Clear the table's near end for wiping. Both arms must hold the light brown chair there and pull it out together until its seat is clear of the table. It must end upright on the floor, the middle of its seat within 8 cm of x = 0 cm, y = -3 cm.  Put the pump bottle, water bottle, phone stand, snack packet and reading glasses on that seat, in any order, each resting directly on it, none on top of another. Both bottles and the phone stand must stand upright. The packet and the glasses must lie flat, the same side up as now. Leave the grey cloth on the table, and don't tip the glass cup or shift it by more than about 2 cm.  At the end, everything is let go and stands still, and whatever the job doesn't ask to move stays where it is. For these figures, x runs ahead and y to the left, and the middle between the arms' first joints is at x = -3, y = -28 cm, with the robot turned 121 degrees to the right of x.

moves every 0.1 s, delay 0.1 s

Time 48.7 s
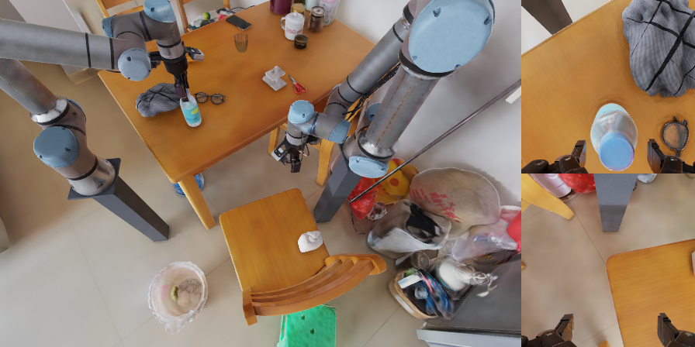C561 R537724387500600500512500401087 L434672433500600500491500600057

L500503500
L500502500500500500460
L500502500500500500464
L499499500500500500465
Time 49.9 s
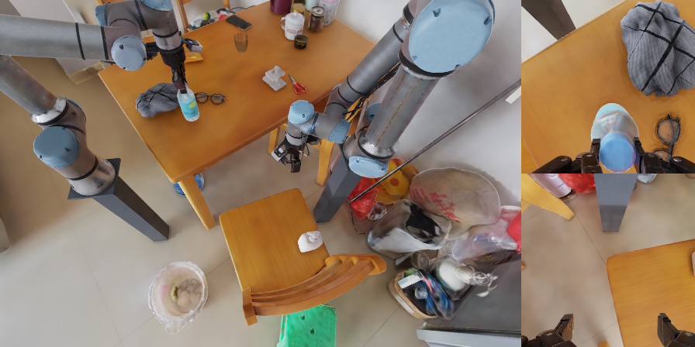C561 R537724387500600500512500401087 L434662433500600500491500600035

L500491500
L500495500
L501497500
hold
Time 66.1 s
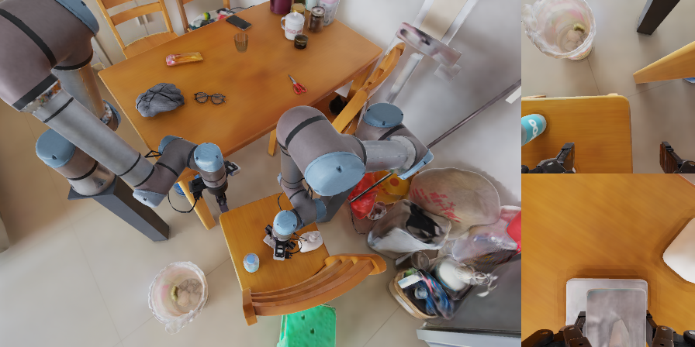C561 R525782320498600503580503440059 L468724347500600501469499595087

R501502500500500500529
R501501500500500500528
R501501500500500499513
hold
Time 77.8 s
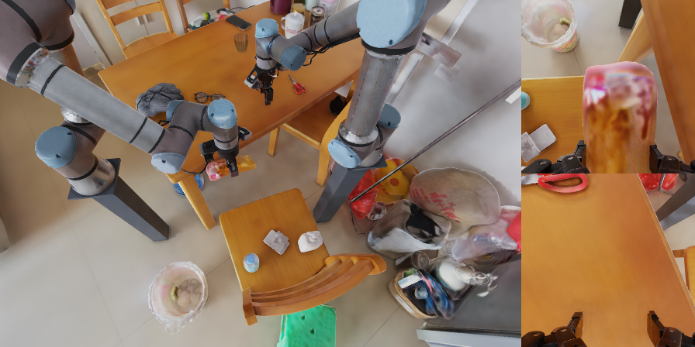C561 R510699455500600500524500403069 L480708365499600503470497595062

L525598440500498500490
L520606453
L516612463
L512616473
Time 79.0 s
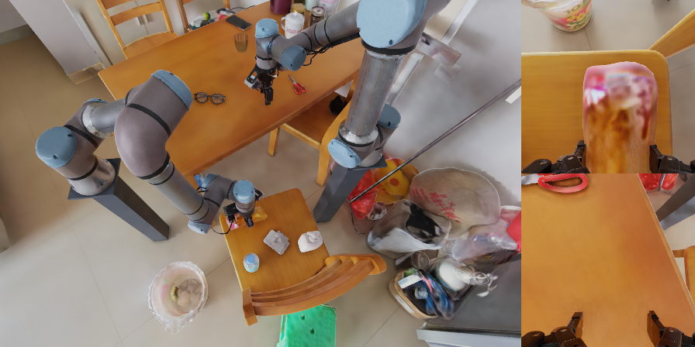C561 R510699455500600500524500403069 L489781347499600503468497595062

L498541499
L498528499
L498518499
L498511499500500501525
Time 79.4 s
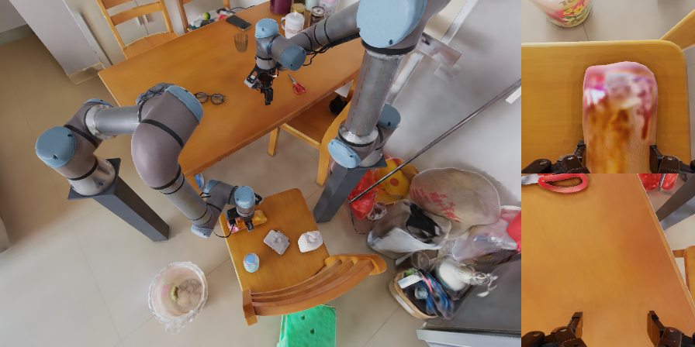C561 R510699455500600500524500403069 L489790347499600503468497595062

L498507499500500501525
L499504499500500501525
L499502500501500500525
L499500500501500500519
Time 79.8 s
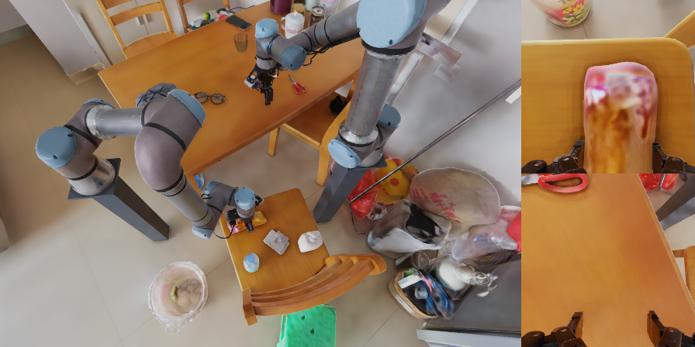C561 R510699455500600500524500403069 L489792347499600503468497595084

hold
hold
hold
hold
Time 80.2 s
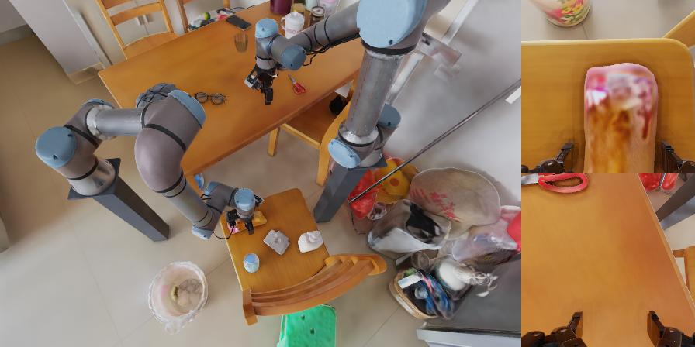C561 R510699455500600500524500403069 L488792347499600504468496595087

hold
L502498500
hold
hold
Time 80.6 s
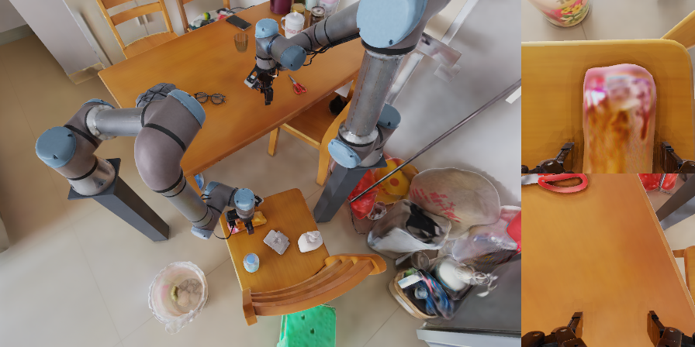C561 R510699455500600500524500403069 L489792347499600504468496595087

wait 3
R487499503 L500486500
R474497506500502500500 L500471499
R449494511500505500500 L492447494499500500500
R429491514500508500500 L483427489
R411489517500512500500 L467415481498500500500
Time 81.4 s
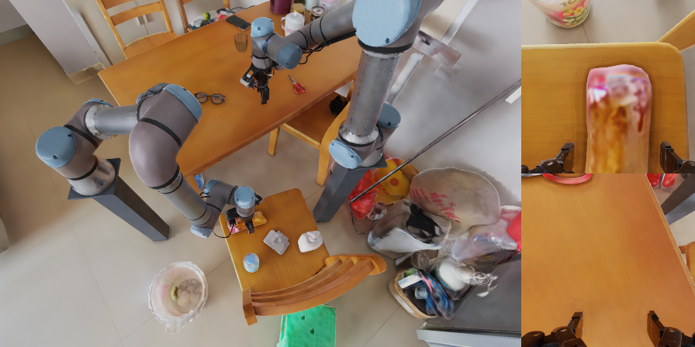C561 R503698457500600500521500402069 L488783346499600503468496595087

R400489519500515500500 L454409473497500500500
R393491520500518500500 L443413468
R390493521500519500500 L436418465497500499500
R388499521500519500500 L442434470
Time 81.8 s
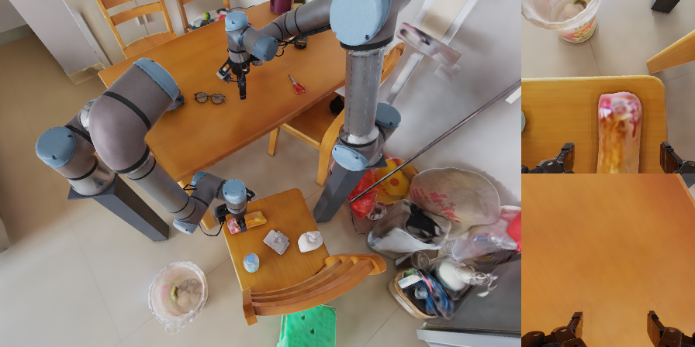C561 R479695461500600501509501400069 L478762339500600501468499595087

R388504521500519500500 L450448474
R393511520500516500500 L465466483
R398517518500513500500 L478480489
R416518515500508500500 L487489494
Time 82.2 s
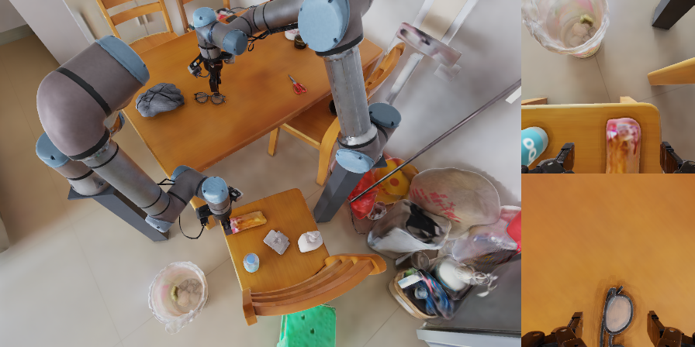C561 R452696466500600501494501400069 L468750333500600500468500595087

R433518511500505500500 L493495497
R455513507 L496498499
R473509504 L497500499
R486505502 L498500500
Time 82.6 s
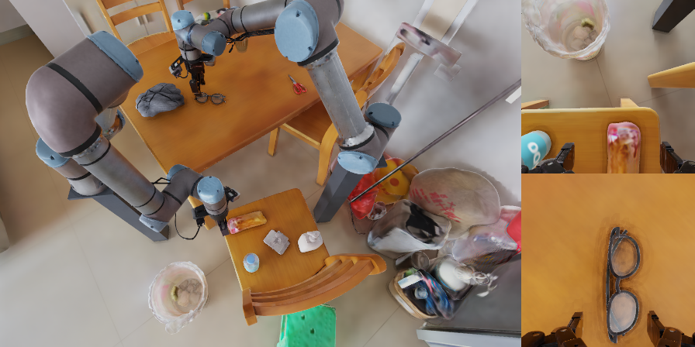C561 R437700469500600501490501401069 L466749333500600500468500595087

R493503500
R497502500
R498501499
hold
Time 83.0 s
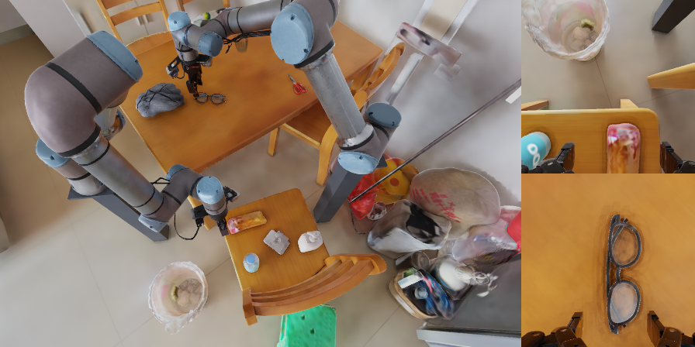C561 R435700469500600501490501401069 L466749332500600500468500595087

hold
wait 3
R507504496
R513509491
R513515491
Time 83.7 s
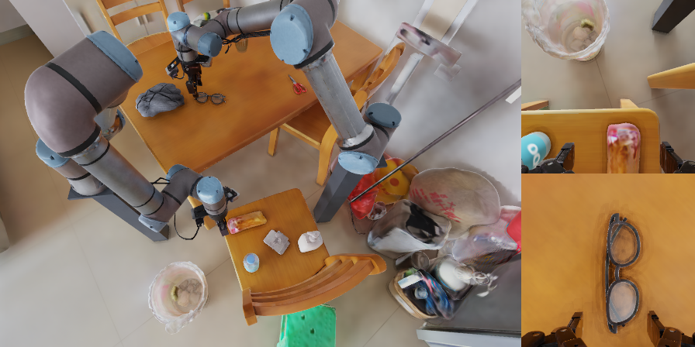C561 R436702468500600500490500401069 L466749332500600500468500595087

R510517493
R506520495
R503521498
R501518499
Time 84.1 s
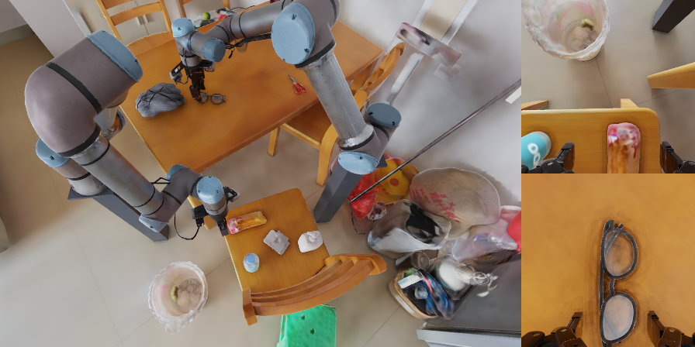C561 R438705466500600501490501401069 L466748332500600500468500595087

R501516499
R501511499500501500460
R501507500500501500460
R501505500500501500460
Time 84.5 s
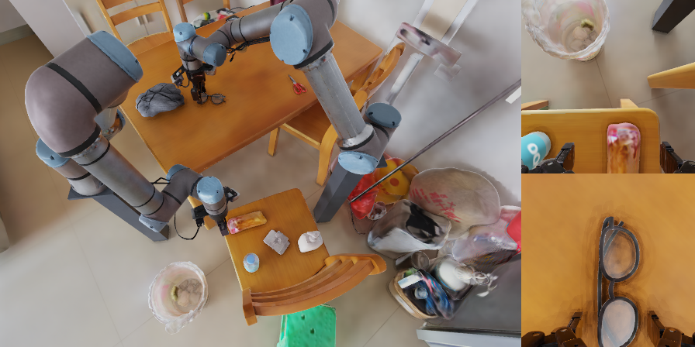C561 R438709466500600501489501401069 L466749333500600500468500595087

R500503500
R500502500499500500460
R500501500500500500460
R500498500499500500460
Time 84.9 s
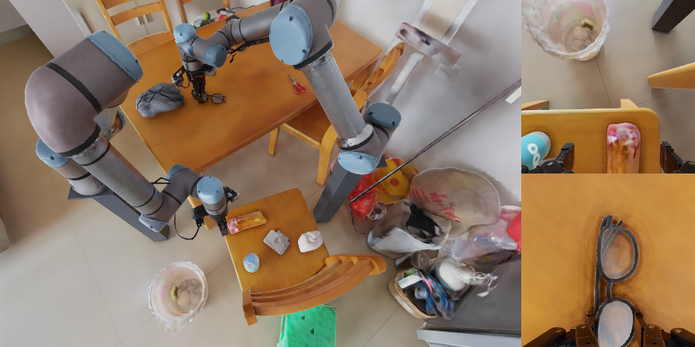C561 R438709466500600501489501401042 L466749333500600500468500595087

R500495500500500500460
R500482500500500499460
R501469500
R500460501
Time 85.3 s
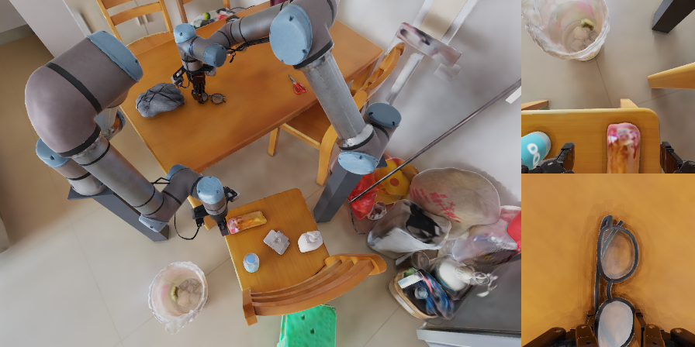C561 R439708466500600500489500401042 L466749333500600500468500595087

R499453501
R499463501
R499473501
R499482501
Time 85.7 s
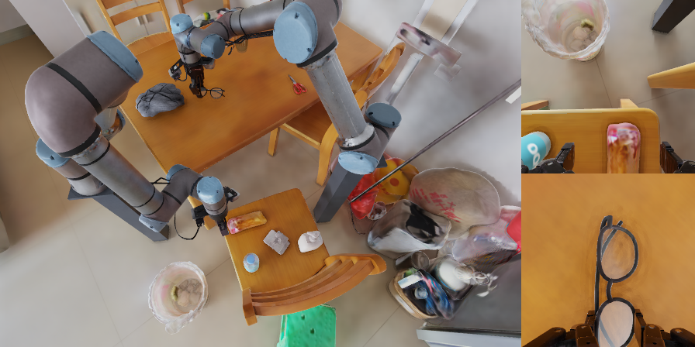C561 R438699466501600500489500401042 L466749333500600500468500595087

R500489501
R500493501
R500497500
hold
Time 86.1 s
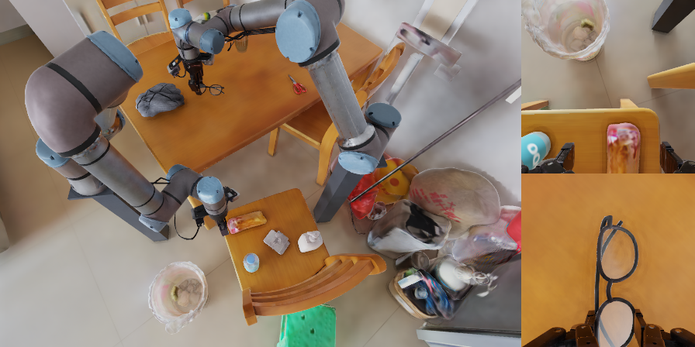C561 R438696466501600501489501401042 L466749333500600500468500595087

hold
R500503500
R500503500
R500503500
R500503500
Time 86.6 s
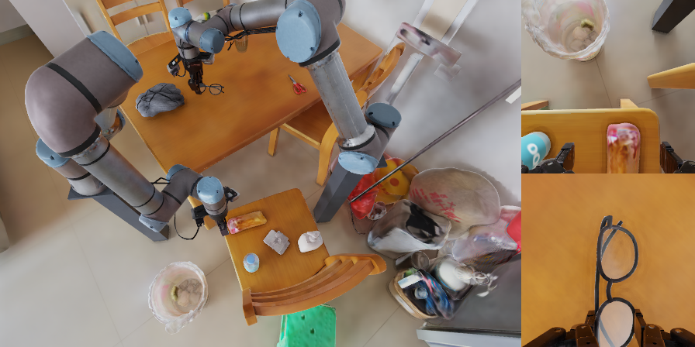C561 R438696466500600501489501401042 L466749333500600500468500595087

R500503500
R500502500
R501502499
R500501500
hold
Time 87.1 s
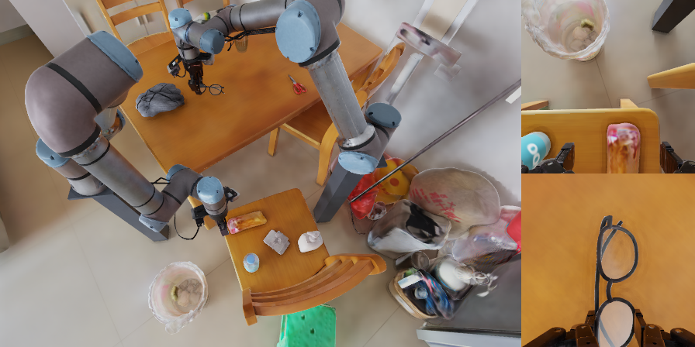C561 R438697466500600501489501401042 L466749333500600500468500595087

hold
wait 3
R509499489
R519499477
R536498456500498501490
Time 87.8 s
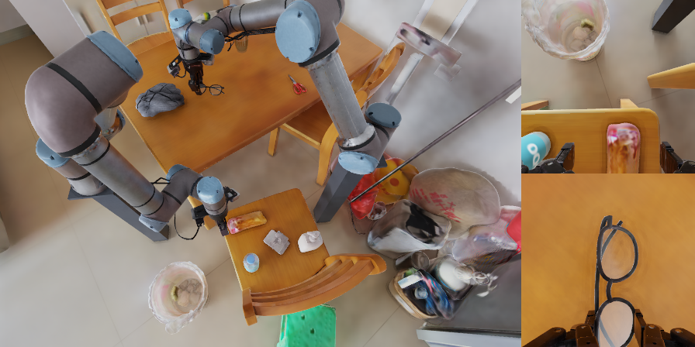C561 R439697465501600500489501401042 L466749333500600500468500595087

R550494439500497501490
R562494425500495501490
R569493416500494501490
R574494411501492501490
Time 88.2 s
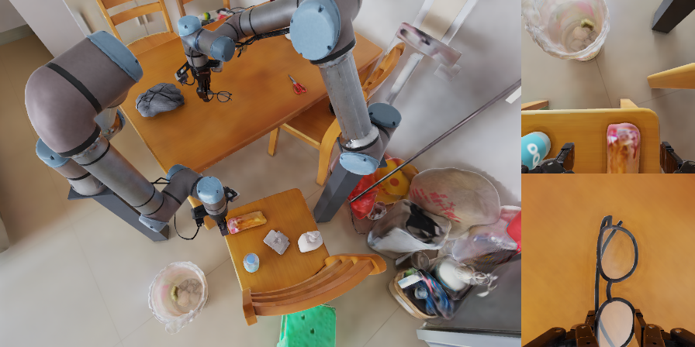C561 R452696451500600500492500400042 L466749333500600500468500595087

R576494408501491501490
R577496407501490500490
R578498406501490500490
R578504407501489500490
